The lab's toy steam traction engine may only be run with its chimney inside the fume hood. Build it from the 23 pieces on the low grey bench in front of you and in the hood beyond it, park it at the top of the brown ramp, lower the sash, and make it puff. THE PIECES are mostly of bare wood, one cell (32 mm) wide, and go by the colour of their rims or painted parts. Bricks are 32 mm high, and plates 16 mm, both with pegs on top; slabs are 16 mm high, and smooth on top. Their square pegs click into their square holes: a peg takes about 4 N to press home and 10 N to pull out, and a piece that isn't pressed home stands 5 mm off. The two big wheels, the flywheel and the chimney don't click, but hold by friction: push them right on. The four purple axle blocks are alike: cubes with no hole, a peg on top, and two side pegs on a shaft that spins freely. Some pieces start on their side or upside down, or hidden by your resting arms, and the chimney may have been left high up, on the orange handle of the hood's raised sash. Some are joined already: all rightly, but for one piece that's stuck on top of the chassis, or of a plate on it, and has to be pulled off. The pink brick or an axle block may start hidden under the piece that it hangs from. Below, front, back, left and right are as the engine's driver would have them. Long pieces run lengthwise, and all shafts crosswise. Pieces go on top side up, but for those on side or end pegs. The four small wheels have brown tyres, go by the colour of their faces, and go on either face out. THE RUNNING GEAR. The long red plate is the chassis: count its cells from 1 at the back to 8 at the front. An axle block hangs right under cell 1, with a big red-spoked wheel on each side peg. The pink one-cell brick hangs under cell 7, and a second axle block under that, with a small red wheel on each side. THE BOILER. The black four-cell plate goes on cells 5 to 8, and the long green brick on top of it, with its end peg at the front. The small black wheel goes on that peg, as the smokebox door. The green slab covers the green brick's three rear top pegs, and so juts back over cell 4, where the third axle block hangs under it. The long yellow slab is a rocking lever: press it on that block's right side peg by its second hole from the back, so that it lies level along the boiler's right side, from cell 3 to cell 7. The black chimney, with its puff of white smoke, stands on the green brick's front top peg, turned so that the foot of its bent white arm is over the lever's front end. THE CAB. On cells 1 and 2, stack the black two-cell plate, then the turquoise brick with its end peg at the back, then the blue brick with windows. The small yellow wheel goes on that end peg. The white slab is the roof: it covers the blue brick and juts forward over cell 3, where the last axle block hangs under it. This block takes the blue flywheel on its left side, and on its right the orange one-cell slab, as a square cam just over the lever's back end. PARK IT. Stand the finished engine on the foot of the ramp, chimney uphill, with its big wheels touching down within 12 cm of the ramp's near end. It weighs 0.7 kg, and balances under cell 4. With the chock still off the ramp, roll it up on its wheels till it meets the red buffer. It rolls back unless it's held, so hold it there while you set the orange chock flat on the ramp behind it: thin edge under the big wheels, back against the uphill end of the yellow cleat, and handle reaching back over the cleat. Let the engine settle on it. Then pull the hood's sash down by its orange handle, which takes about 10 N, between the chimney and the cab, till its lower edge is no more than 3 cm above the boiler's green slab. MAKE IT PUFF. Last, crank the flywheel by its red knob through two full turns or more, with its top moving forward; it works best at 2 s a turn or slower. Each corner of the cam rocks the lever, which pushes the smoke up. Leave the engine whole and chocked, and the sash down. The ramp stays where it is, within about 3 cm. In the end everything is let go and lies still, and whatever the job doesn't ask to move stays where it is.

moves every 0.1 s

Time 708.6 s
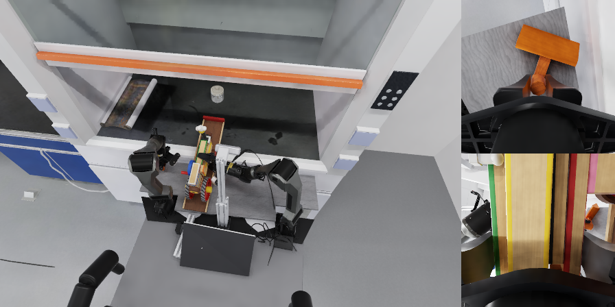C554 R467746418408502539511597521079 L412784429487599502535502594020

R495475497505497509490
R496476497505497509490
R497478496504498508490
R498480496504498507490
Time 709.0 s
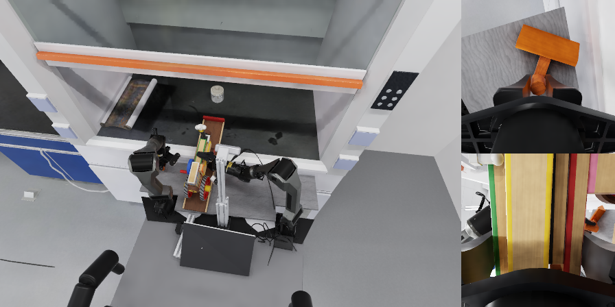C554 R466744418408499539508597523079 L412784429487599502535502594020

R499484496503498506490
R499486496503498505490
R500487496503498505490
R500487496502499505490
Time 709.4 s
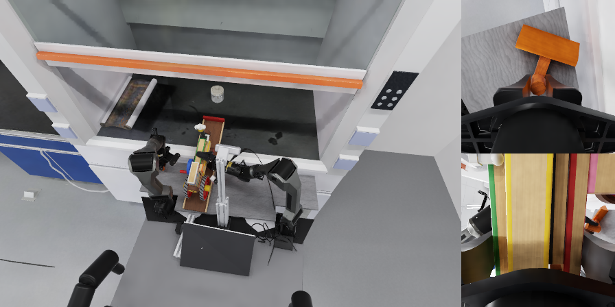C554 R465743418408498538508597523079 L412784429487599502535502594020

R501488497502499505490
R501488497502499505490
R500488497502499505490
R500488497502499505490
R501488497502499505490
R500488497502499505490
R500489497502499505490
R500490498502499505490
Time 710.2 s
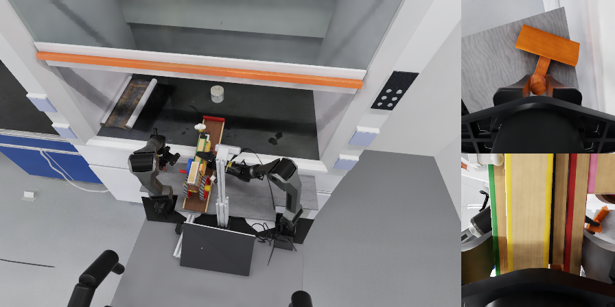C554 R465743418408498538507597524079 L412784429487599502535502594020

R500490497502499505490
R500490497502499505490
R500490497502499505490
R500490497502499505490
R500490497502499505490
R500490497502499504490
R500490497502499504490
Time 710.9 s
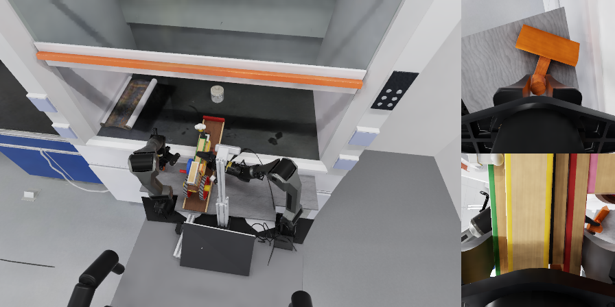C554 R465743418408497538507597524079 L412784429487599502535502594020

R500490497502499504490
R501491498502499504490
R501490498502499504490
R501490498502499504490
R501493498502499504490
R502496497502499504490
R502497498502498504490
R502498498501498504490
R502499499501499505490
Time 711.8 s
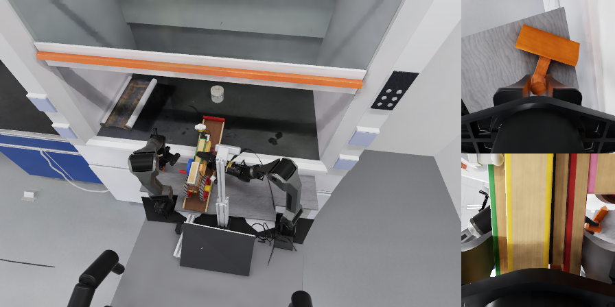C554 R465743418408498538508597524079 L412784429487599502535502594020

R501501499501499504490
R501504499501499503490
R502505500500499503490
R503509501500499501490
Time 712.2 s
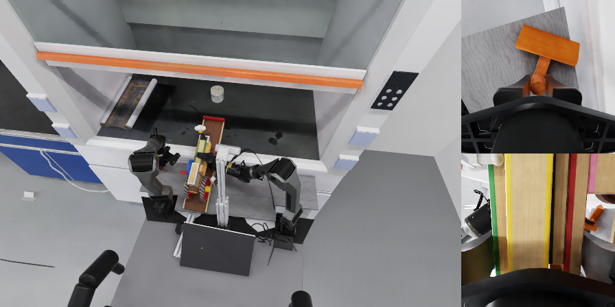C554 R465745418408499538509597523079 L412784429487599502535502594020

R503514501499500499490
R503515502
R503519502499500497490
R504522502499500496490
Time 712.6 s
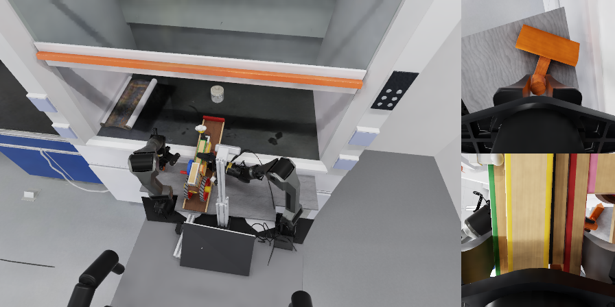C554 R466746418408499538507597521079 L412784429487599502535502594020

R504523502499501495490
R505526502498501494490
R505527503498501493490
R505530503498501492490
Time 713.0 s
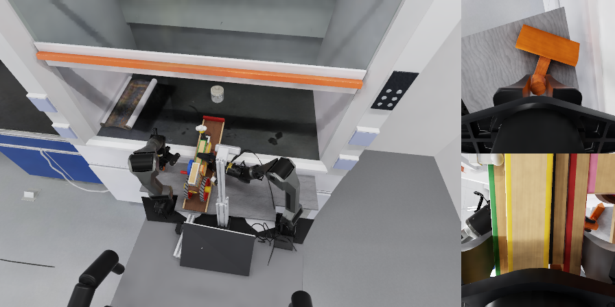C554 R466746418408498538507598521079 L412784429487599502535502594020

R505532504497501491490
R505532503498501491490
R505532504497501491490
R505532503498501491490
R505532503498501491490
R505532503498501491490
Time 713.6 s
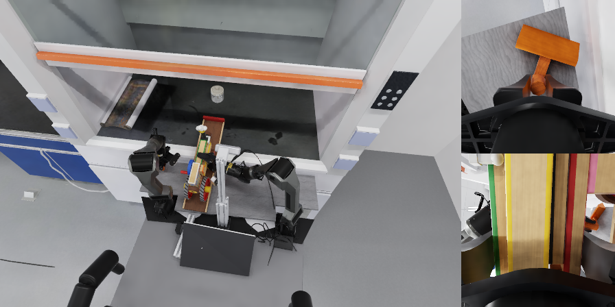C554 R466746418408498538506598521079 L412784429487599502535502594020

R504532503498501491490
R504530503498501490490
R503529502498501490490
R503529502498501489490
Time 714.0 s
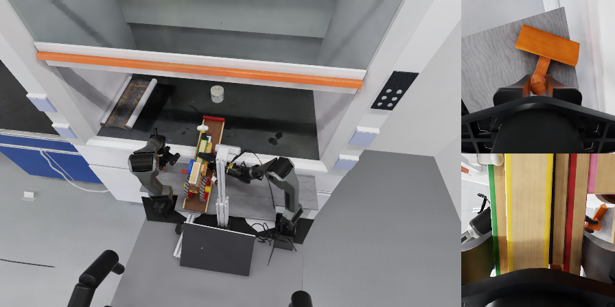C554 R466746418408495538504598521079 L412784429487599502535502594020

R502528502498501489490
R502527502498502489490
R502526503498502489490
R502525503498502490490
R502525502498501490490
R502525502498501490490
R502525502498502490490
R502525503498502490490
R502525503498502490490
R502525502498501489490
R502525502498501489490
R502525502498502490490
R500500500500500500490
hold
R500503500
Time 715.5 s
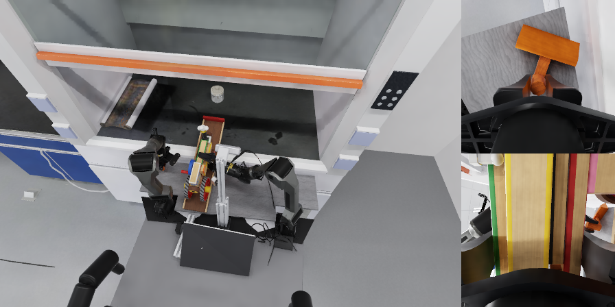C554 R466746418408495538503598521079 L412784429487599502535502594020

R500503500
R500502500
R501502507
R502501513499502499490
R503499518
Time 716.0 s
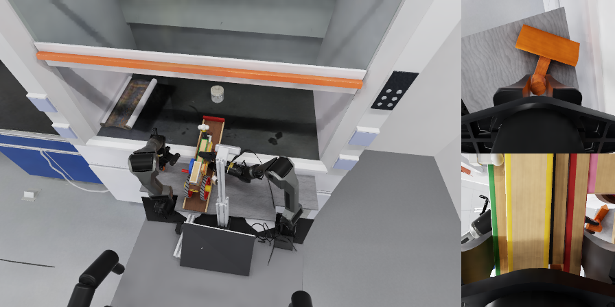C554 R467745419408494538502598521079 L412784429487599502535502594020

R502499519
R503498525
R504497530499501497490
R505496536499501497490
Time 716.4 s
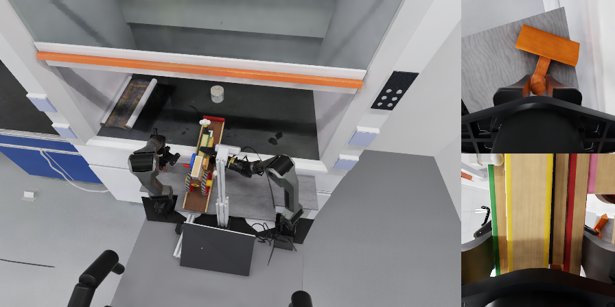C554 R468743427408494538502598521079 L412784429487599502535502594020

R506495538499501497490
R507495540499502498490
R508492542496502499490
R508492543496502499490
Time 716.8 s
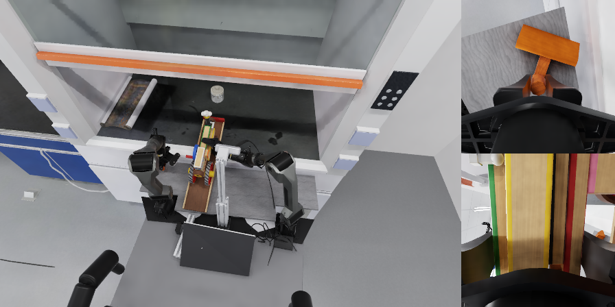C554 R470741438407494537503597523079 L412784429487599502535502594020

R508492544496503499490
R508493542496503499490
R508493540496503498490
R508494537496503498490
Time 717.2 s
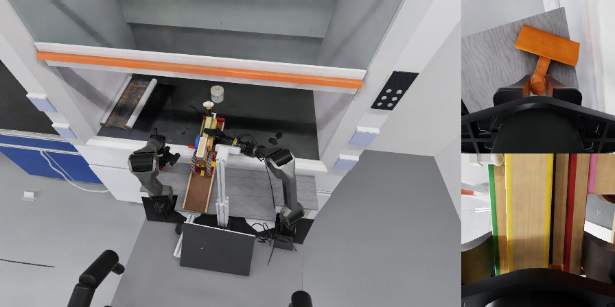C554 R472738450407494536503597523079 L412784429487599502535502594020

R507495534496504498490
R506497525496504499490
R506498523496504499490
R506498522496504499490
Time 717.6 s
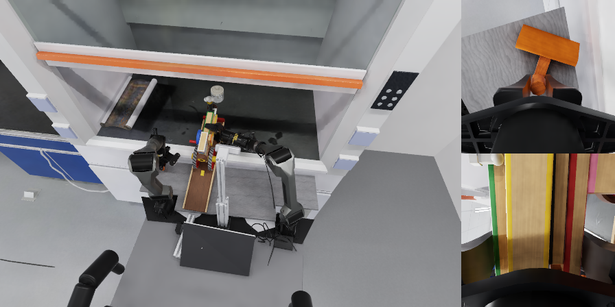C554 R473737455407494535502597523079 L412784429487599502535502594020

R506499520496505498490
R506499519496505498490
R506499519496505498490
R506499518496505499490
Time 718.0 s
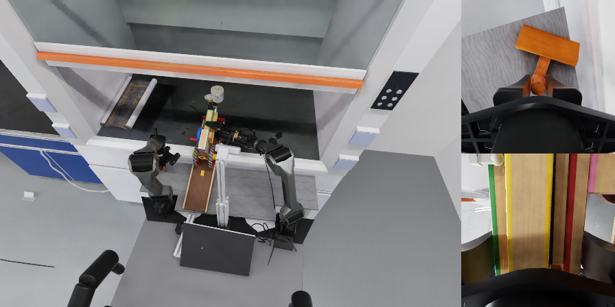C554 R473736458406494535503597523079 L412784429487599502535502594020

R506499519496505499490
R506499519496505499490
R506499517496505499490
R506500516496506499490
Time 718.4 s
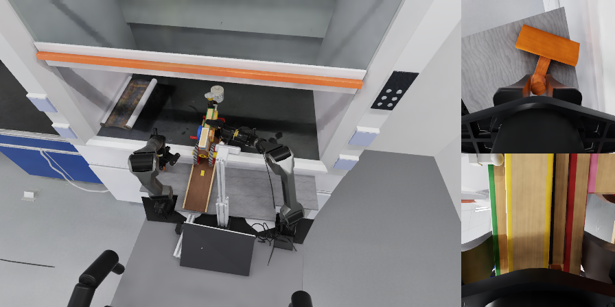C554 R473736460406494534502597523079 L412784429487599502535502594020

R506500517496506499490
R506499517496506499490
R506499516496506499490
R506499516497507499490
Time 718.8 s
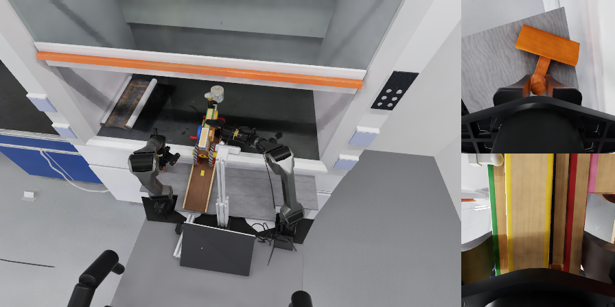C554 R473736460406495533503597523079 L412784429487599502535502594020

R506500516497507499490
R507500517497507499490
R506499516497507499490
R506500516496507499490
R507499517497507499490
R507499516497507499490
R506500516497507499490
R506500517497507499490
R507500516497507499490
R507499516497507499490
R506499516497507499490 L503490495
R506500517496507499490 L505480490501501500490
R507499516497507499490 L515471486503505501490
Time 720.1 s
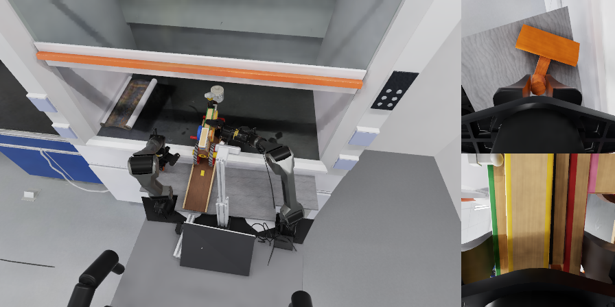C554 R473736460406495533503597523079 L413782427487599502536503593020

R507499516497507499490 L524466486505509501490
R507499517497507499490 L533467486507513501490
R507500517497507499490 L536469486509516501490
R507499516497507499490 L536474489509518501490
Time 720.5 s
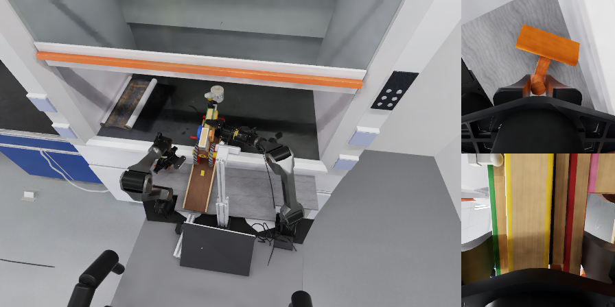C554 R473736460406495533503597523079 L424772422487598512551496586020

R507499516497507499490 L535478492509519501490
R507500517497507499490 L534483497509519501490
R506500517497507499490 L534484500509520501490
R507499516497507499490 L535485501510520501490
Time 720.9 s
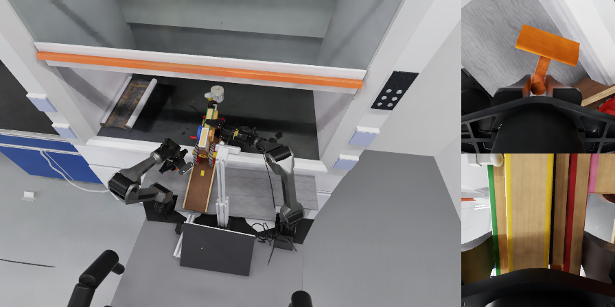C554 R473736460406495533503597523079 L435768419489597522570492571020

R507499516497507499490 L537485501510520501490
R507499517497507499490 L539487497509520500490
R507499516497507499490 L540488494509520499490
R506500517497508499490 L545491489507524498490
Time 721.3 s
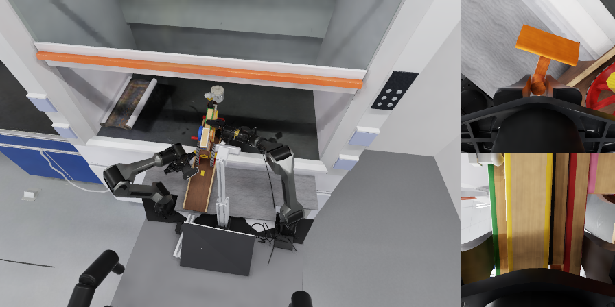C554 R473735459405494531501598522079 L442765417488594531579490560020

R505500519498509498490 L554494484506529497490
R505500519498510497490 L550495485503529496490
R505502520499511496490 L552497478501534498490
R505503520499511495490 L555499472499539499490
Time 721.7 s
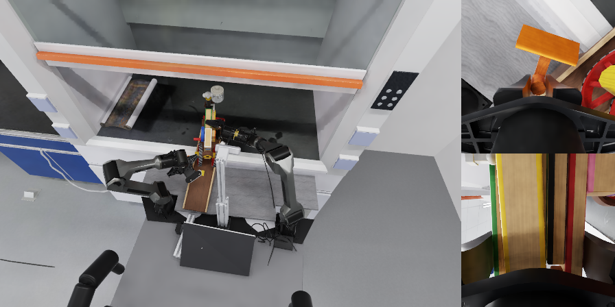C554 R472735458405491529497598520080 L446765415490592539580484558020

R507504521500510494490 L558500468498542501490
R508505521500510494490 L559500469497540501490
R508504521500511494490 L561502465497541502490
R508504521500511494490 L564503462497540502490
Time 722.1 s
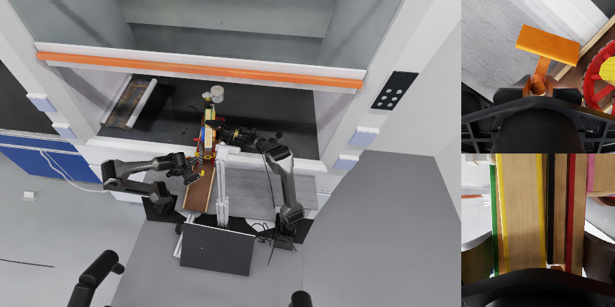C554 R472735459405492531499598521080 L449765412496592540589485544020

R509505522500511494490 L563503463496538502490
R508504514498507497490 L544503473498519499490
R509503513498505499490 L531498487501512495488
R511501512499505500490 L522496492502509496488
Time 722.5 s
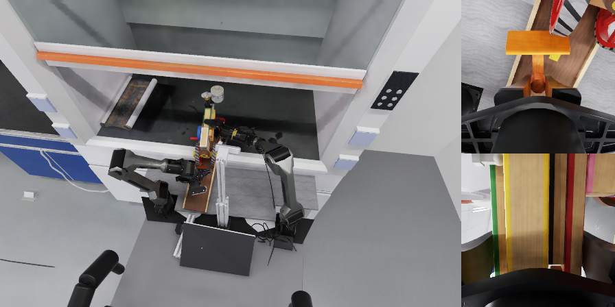C554 R471735460406496534504598522079 L462768403504593535597489520019

R511501512498504500490 L512498494502506499488
R511502512498504500490 L509497497502504499490
R511502512498504500490 L510498501502504500490
R511501512498504500490 L511500505502505501490
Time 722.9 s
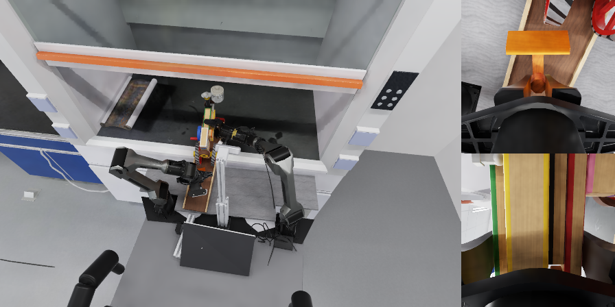C554 R471735460406496535504598522079 L463769401504594535598490516019

R511501512498504500490 L511499505502505501490
R511501512498504500490 L509498505502504500490
R511501512498504501490 L507496504502503500490
R511501512498504501490 L506496504
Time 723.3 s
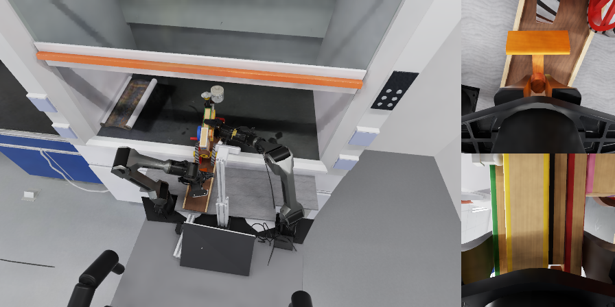C554 R471735460406496535504598522079 L465769401504594535599491513019

R511501512498504500490 L506496504
R511501512498504500490 L505496504
R512501512498504501490 L504496503
R512501512498504501490 L503497502
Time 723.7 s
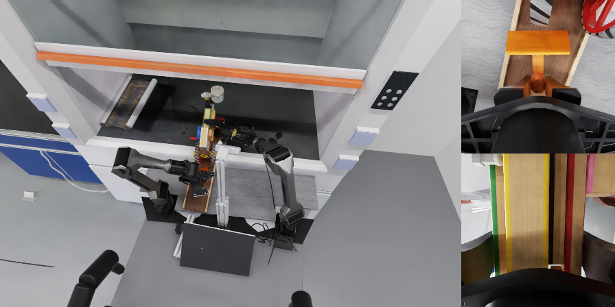C554 R471735460406496535504598522079 L466768402505593536599491512019

R511501512498504501490 L502499501
R511501512498504501490
R512501512498504501490
R512501512499504501490
R512501512498504501490
R511501512498504501490
R512501512498504501490 L501500501500505501490
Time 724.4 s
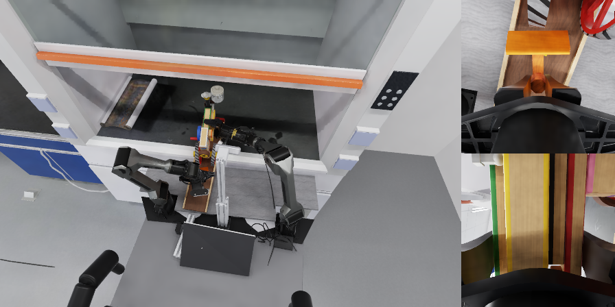C554 R471735460406496535504598522079 L466768402505593536599491511019

R512501512498504501490 L501501501500509503490
R512501512498504501490 L501502502500513505490
R511501512498504501490 L501502502500514505490
R512501512498504501490 L501503502500514505490
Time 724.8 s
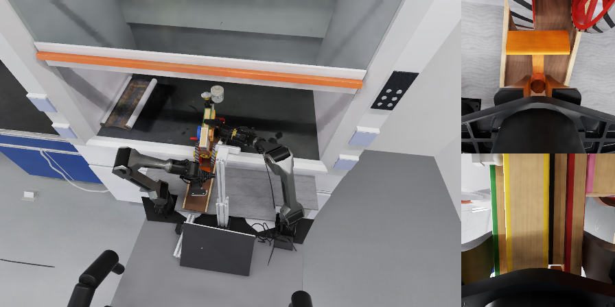C554 R471735460406496535504598522079 L467769403506593536600495497019

R512501512498504501490 L501503501499513505490
R512501512498504501490 L501504504499508503490
R512501512498504501490 L501504507499504502490
R512501512498504501490 L501504508
